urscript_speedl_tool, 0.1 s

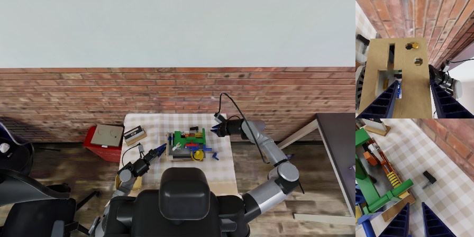R 220 1051 452, -62 72 29, 52 10 85, 21. L -74 1066 346, 70 0 71, 0 -100 0, 52. Camera 1296, 0 89 45, 100 0 0

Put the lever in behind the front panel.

speedl(in_tool([-0.018, 0.029, 0.030, -0.09, 0.05, 0.16]), a=5) # right
rq_move(203) # right
speedl(in_tool([0.000, 0.000, 0.000, 0.00, 0.00, 0.00]), a=5) # left
rq_move(130) # left
